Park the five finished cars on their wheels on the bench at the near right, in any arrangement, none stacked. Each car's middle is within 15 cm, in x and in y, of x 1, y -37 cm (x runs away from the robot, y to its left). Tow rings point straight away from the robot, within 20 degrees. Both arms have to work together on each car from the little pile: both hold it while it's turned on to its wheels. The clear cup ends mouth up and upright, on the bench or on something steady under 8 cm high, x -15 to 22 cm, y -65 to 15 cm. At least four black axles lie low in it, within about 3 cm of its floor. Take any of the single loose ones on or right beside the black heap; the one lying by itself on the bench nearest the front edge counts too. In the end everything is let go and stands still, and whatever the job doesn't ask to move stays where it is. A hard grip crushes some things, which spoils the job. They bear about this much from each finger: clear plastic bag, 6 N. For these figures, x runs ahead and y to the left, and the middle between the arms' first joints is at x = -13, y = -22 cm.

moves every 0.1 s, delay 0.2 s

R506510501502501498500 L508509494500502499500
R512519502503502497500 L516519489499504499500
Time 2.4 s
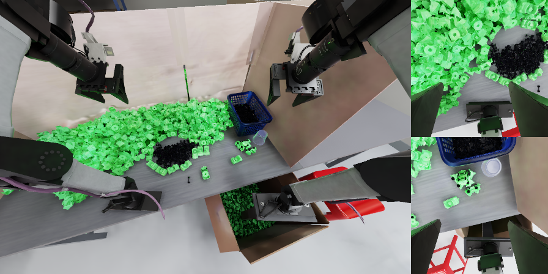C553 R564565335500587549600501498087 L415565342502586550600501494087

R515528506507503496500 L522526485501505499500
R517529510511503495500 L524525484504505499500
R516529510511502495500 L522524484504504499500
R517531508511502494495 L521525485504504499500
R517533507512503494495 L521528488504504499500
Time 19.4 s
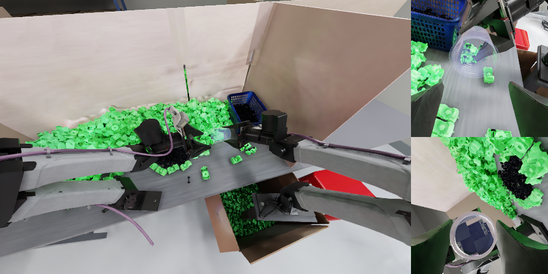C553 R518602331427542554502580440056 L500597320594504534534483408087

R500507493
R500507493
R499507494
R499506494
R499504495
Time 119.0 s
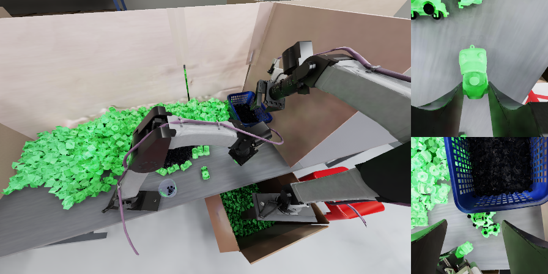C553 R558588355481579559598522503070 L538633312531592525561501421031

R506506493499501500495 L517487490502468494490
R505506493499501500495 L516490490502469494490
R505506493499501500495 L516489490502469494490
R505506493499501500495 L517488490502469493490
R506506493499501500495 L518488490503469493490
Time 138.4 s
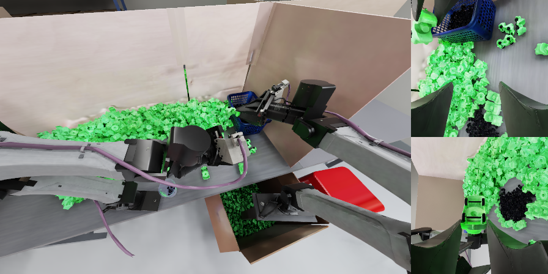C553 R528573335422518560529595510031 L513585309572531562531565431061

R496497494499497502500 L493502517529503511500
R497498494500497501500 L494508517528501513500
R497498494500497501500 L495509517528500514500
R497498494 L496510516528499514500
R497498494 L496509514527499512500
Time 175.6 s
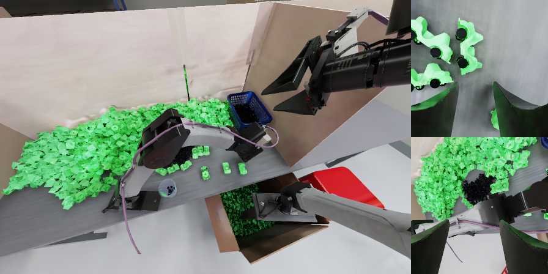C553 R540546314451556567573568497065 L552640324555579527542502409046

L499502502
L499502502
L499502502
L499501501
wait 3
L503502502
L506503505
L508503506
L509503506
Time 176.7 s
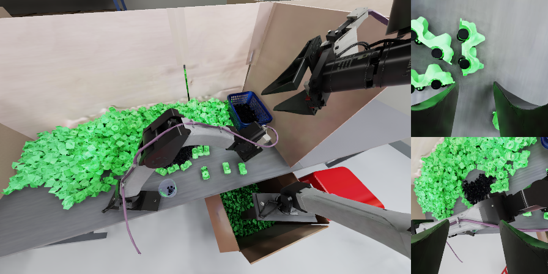C553 R540546314451556567573568497065 L552641324555579527542502409046

L507501504
L507500504
L506500504
L507501504
L507501504
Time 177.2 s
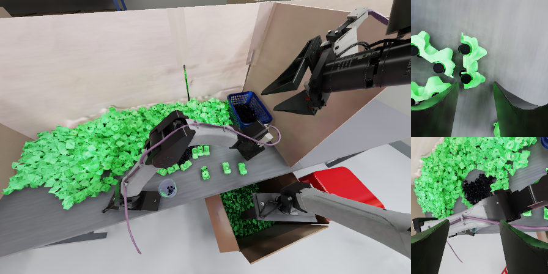C553 R540546314451556567573568497065 L556642326554579527542502409046

L507500504
L506500503
L504500502
L502500501
hold
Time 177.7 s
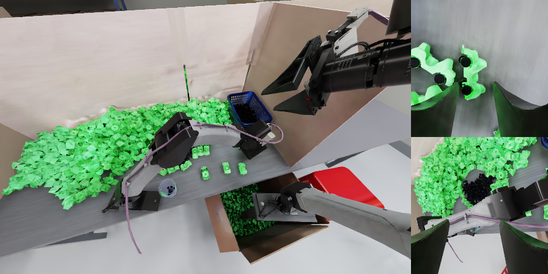C553 R540546314451556567573568497065 L559642328554579527542502409046

hold
hold
L501502501
L501503501
L501503501500500500495
L500502501500500500495
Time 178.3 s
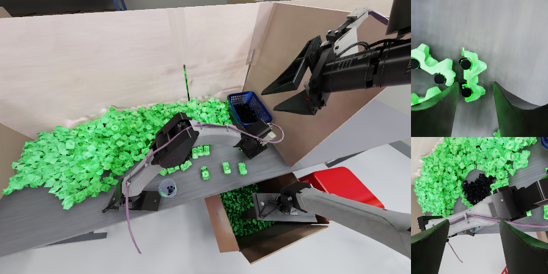C553 R540546314451556567573568497065 L559642328555579527542502409046

L500501501500500500490
L500502501500500500490
L500502501500500500490
L500501501500500500490
L500502501500500500495
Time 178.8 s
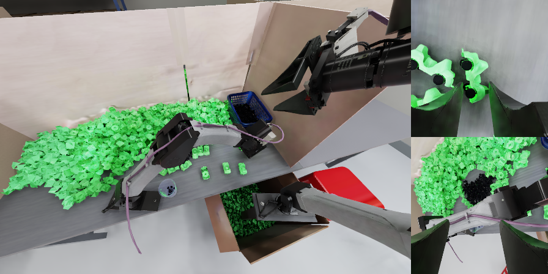C553 R540546314451556567573568497065 L559642328555579527542501409033

L500502501500500500495
L500502501500500500495
L499502501500500500505
L501486501501500499500
R501500500 L502472502502499497500
L504465503502499496500
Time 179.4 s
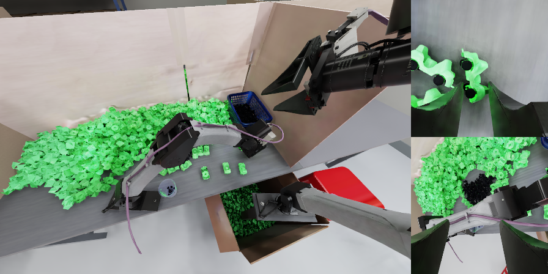C553 R540546314451556567573568497065 L559642328554580526542501409033

R501501500 L503455504503499495500
R502502500 L502444505503499495500
R502508500501500500500 L494437508503500493500
R503513500503501500500 L489429512504501490500
R503518499506501501500 L485425517505501486500
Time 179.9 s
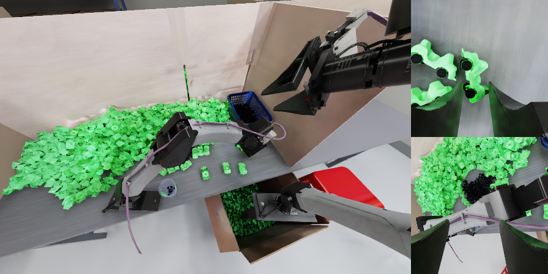C553 R540547315451556567573568497065 L557637328552582525542501409033

R504517498510501501500 L480432517505502486500
R503519497510501501500 L479443516505502486500
R503515499507501500500 L483461507503503490500
R503515500508502500500 L482463504503503490500
R502519503511502500500 L481458503504503488500
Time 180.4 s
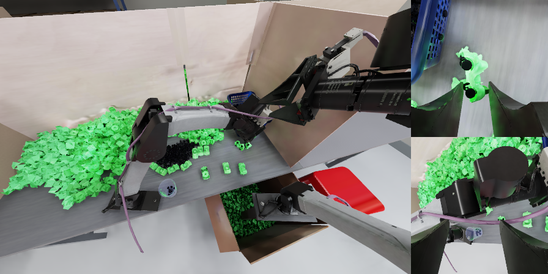C553 R540553314449545573571571505065 L553617337564571530543500410033

R502522501513502501500 L478449506506502485500
R504516501509502500500 L483454504505501488500
R504518502509502500500 L480454500506502487500
R502519503513501501500 L478457496507502485500
R502521501513501500500 L475461495506502486500
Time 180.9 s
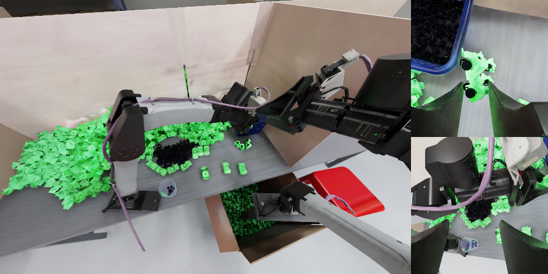C553 R540559314448531580568572516065 L547605342573559533542499409033

R501524501515501500500 L471457492508501484500
R501525503517502501500 L469455487510501482500
R503523502512503500500 L473466485507501487500
R502521503512503501500 L476470478508502486500
R499516504514502503500 L480475474509502485500
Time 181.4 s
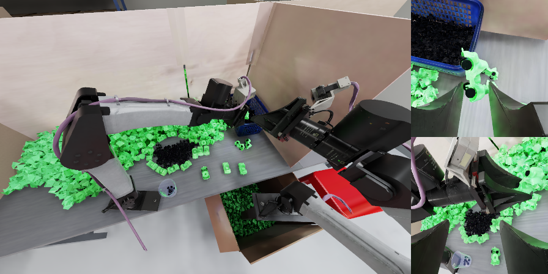C553 R539567315447509584564569533065 L539591342584538539542500409033

R500517503512502502500 L481482472506502488500
R498516505509502501500 L482483473506502490500
R497511508508502501500 L483484475506501490500
R497510508506501500500 L484486475505501491500
R498510508505501500500 L487488477504501492500
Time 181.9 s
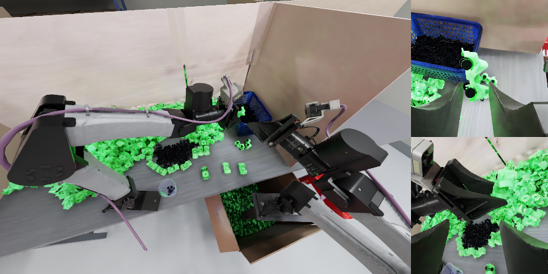C553 R537572316447490584560566546065 L532583337589518542542504409033

R498510506503501499500 L489490481503501494500
R497509507 L491492484502501495500
R497506508 L492492486502500495500
R496502509499501499500 L492492485502500495500
R496499508 L491492485502501496500
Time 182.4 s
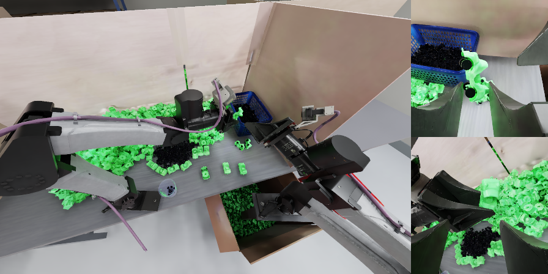C553 R536573318448482583558564550065 L529580333591509541541506409033

R497498508500501500500 L491492486502500496500
R498498505 L492492488502500496500
R499498503 L494493489501500497500
R500498502 L495494489
R500498502 L495494489
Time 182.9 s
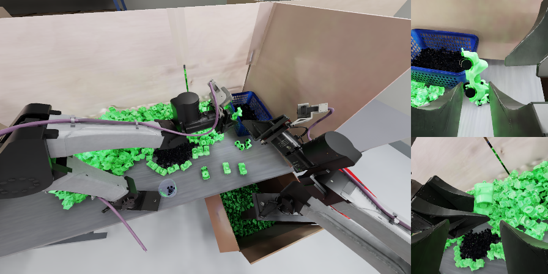C553 R535573321448482583558564550065 L528579332591505541541507409033

R500498502 L495494489
R500498502 L495494489
R501498502 L495494489
R501498502 L494494489
R501498502 L496495492
R501498502 L497497497
R501498502 L498501498
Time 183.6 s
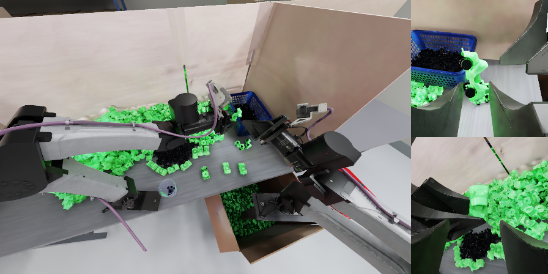C553 R534573321448482584558564550065 L527578330591504541541507409033

R501498502 L498501498
R501498501 L498501498
R501497501 L498501498
R501497501 L498501498
R501497501 L499499498
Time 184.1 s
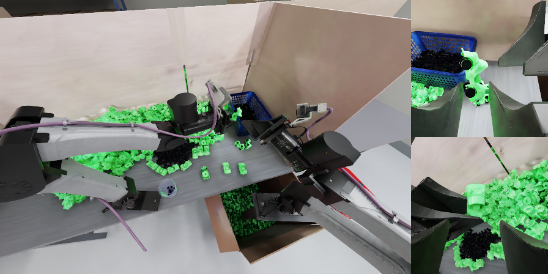C553 R534573321448483584559564550065 L527578330591503541541507409033

R501497501 L499498498
R501497501 L500498498
R501497501
R501497501
R501497501
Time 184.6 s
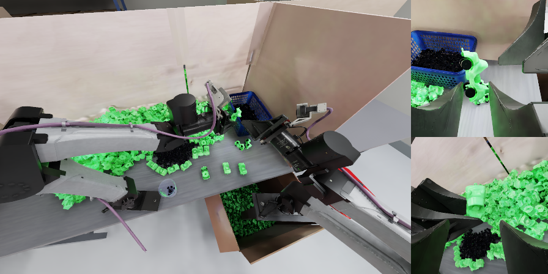C553 R534573321448483584559564549065 L526578329591503541541506409033

R501496500
R501496500
R501496500
R501496500
R501496500
R501496500
R498489504501497499500
R495482508500494498500
R490482514498492496500
R486486515497491496500
R487493510498492497500
R487494507499494499500
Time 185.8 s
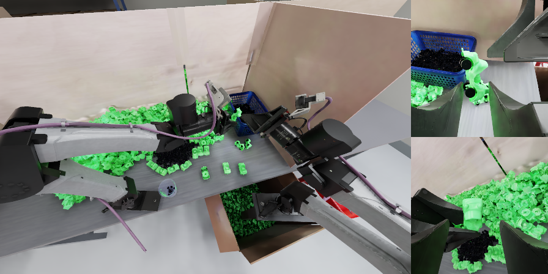C553 R534571326447487584561563548065 L527578329591503541541506409033

R489491505501495500500
R489490506502497501500
R491492504
R493495502
R493495501501498500500
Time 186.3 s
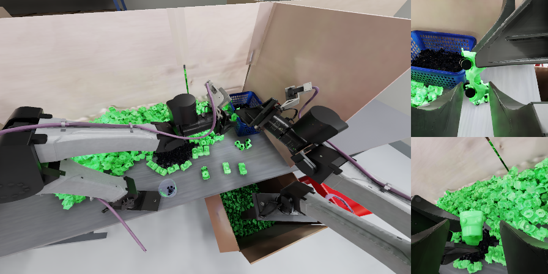C553 R530571331443491582560563549065 L527578329591503541541506409033

R492497501
R492497502500498500500
R494497501
R496494500
R497491499
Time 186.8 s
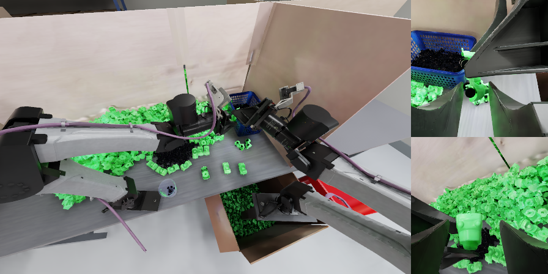C553 R528573333442493581560564548065 L527578329591503541541506409033

R498491498
R498491498
R498491498
R498491498
R498491498
R498491498
R498491498
R499492498
R499495499
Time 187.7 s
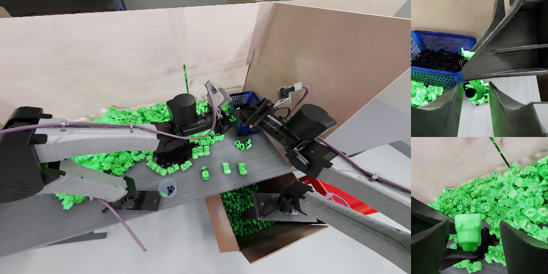C553 R527572333441493581560564549065 L527578329591503541541506409033

R499498500
R500498500
R500498499
R500498499
hold
R500499500500500500460
R500499500500500500460
R500499500500500500460
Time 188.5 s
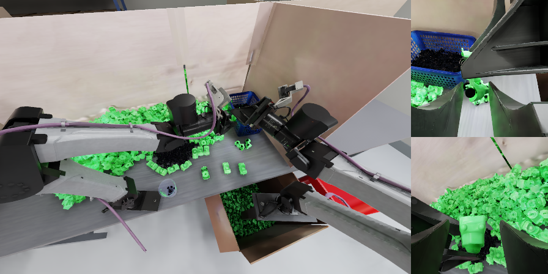C553 R527572333441492581559564549056 L527578329591503541541506409033

R500500500500500500470
R500499500500500500471
R500500500500500500471
hold
hold
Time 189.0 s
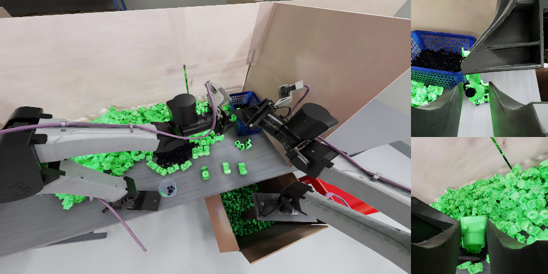C553 R527571333441492580559564550030 L526578329591503541541506409032

R505491501500502501490 L504505500496501499500
R511483503500504502490 L508510500492502499500
R512486504497505502490 L509510501489503498500
R511489503496504501490 L510510502488503497500
R512494505493505500490 L511510504485504496500
R512497508490506499490 L512510505482504495500
R513499508487506498490 L513512504479505494500
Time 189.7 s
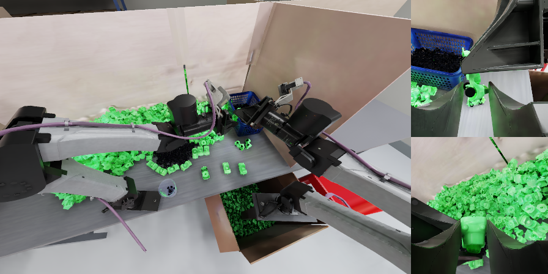C553 R528572333442500581562565544030 L528578329591502541541498409032

R514500507486506498490 L513513504477505493500
R515501506485506497490 L514515503475505493500
R515504506484506497490 L515515502475506493500
R515503506484506497490 L515514502475506493500
R515504506484506496490 L514515502475506493500
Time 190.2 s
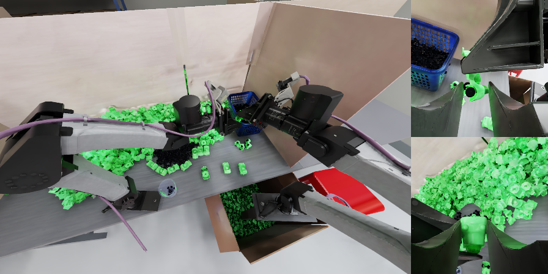C553 R531576334447524581570567525030 L532580328593502536535473410032

R514504505484506496490 L514515501475506493500
R515505505484506496490 L514515501475506493500
R515506505484507496490 L514516501475506494500
R515506505484507496490 L514516502474506494500
R516507505484507496490 L513516502474506494500
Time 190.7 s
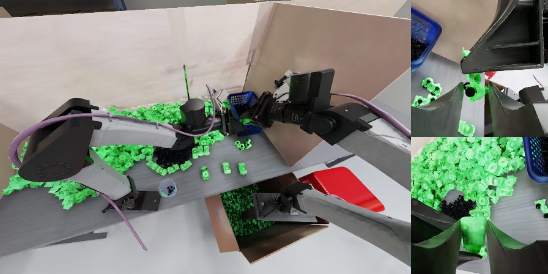C553 R536581334456552573577563502030 L536584327595500531526446420032

R517507505484507495490 L513516502474506494500
R517507505484507495490 L513516502474506493500
R517508505485507494490 L514516501475507493500
R517509505485507494490 L514517500474507494500
R517509504484507494490 L514517498474508494500
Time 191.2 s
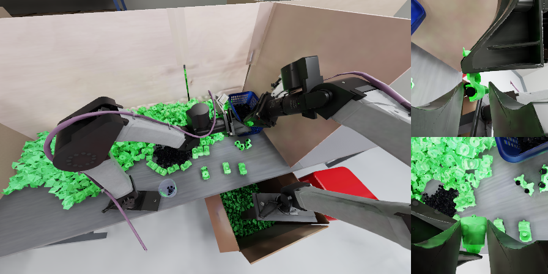C553 R541587333466574558583553481030 L541587326597497526515423437032

R517509504484507494490 L515517496474508494500
R518510504484507494490 L517517494474509494500
R518510503484506494490 L517517493474509495500
R518511502483506493490 L517518492474509495500
R517510501484506493490 L516517492475508495500
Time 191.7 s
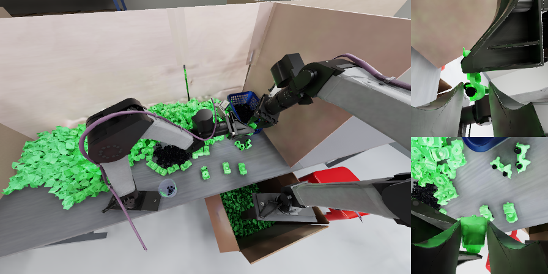C553 R547592333478590537586536464030 L546590326597493521502408460032

R517511502484506494490 L515518493476508495500
R516510501486506495490 L514517494479508495500
R515509502488506495490 L514516495481507496500
R513506502491505496490 L512514496485506497500
R512504502493505497490 L510513496488505498500
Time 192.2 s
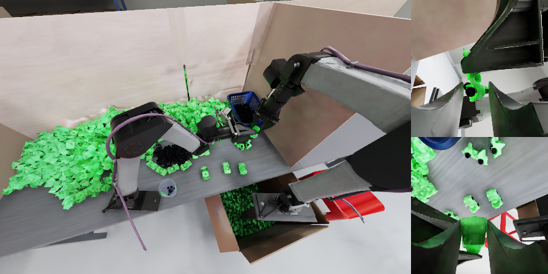C553 R551597331488598514586517452030 L550593325597487519490402484032

R510503502494504497490 L509512497490505499500
R510503502494504498490 L509512497491505499500
R507504501496503498490 L506512497493504500500
R503506500497501499490 L503512497496503501500
R501506498 L501510496497502501500
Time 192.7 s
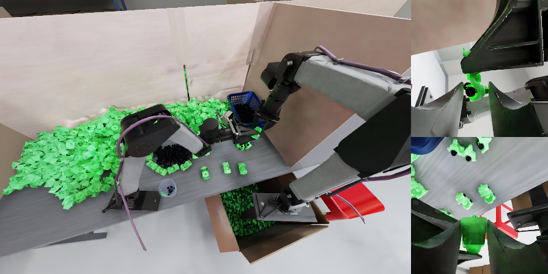C553 R554598331492600503586508449030 L552594325597485518486401495032

R500507497498500499490 L500510496498502501500
R501507497 L500510496498502501500
R502507497 L500510496498502502500
R502507498 L501510497498502502500
R502507498 L501510496498502502500
R502507498 L501510496498502502500
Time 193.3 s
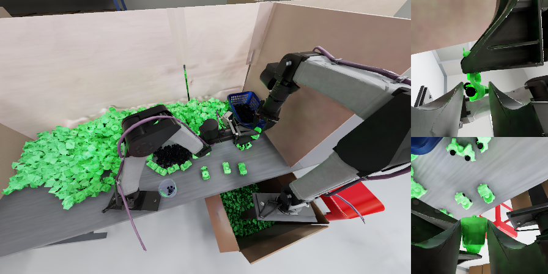C553 R553599331493600503586508449030 L552595325597485518485401495032

R502507498 L501510497498502502500
R502507498 L501510497498502502500
R502507497 L501510496498502502500
R502507497 L501510496498502502500
R502505498 L501509496498502501500
R503504498 L502508497498503501500
R503504498 L502508497498503501500
R503504498 L502508496498503501500
R503504498 L502508496498503501500
R503504498 L502508496498503501500
R503504498 L502508496498502501500
R503504498 L502508497498502501500
R502503498 L502507497
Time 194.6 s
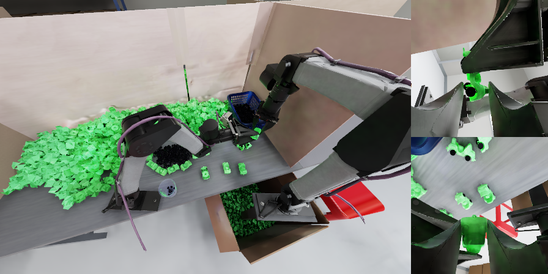C553 R553599330492600502586508449030 L552595325597485518486401496032

R501502499 L501506498
R501502499 L501506498
R502502499 L501506498
R502502499 L501506498
R502502500 L501506498
R502501500 L501505498
R501501500 L501505498
L501505499
L501505498
L501504499500502501528
L501504498500502501528
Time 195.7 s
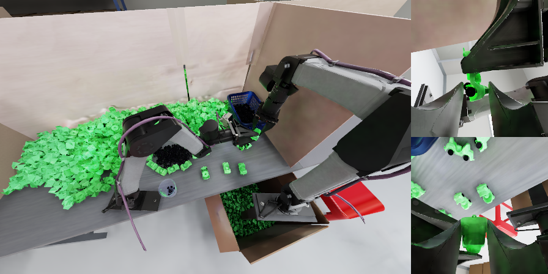C553 R553600330493600501586507449030 L552596324597486518486401497032

L501504499500501501518
L501505501
R498499499 L501505501
R498499499 L501505501
R498499499 L501505501
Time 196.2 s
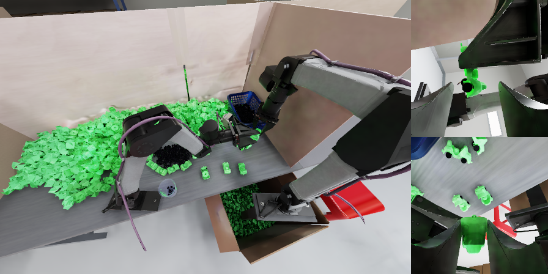C553 R554601330495600502586505449030 L552596324598486516486401498060

R498499499 L501505502
R511497497500498501490 L488504504
R524496495501496501490 L475504507499500501500
R521506485500489499490 L464497504
R511515475501481499490 L458482506501500499500
R503513478502480499490 L466471505503500497500
R502515478503480498490 L471463504504500497500
R503519479503480498490 L471464503
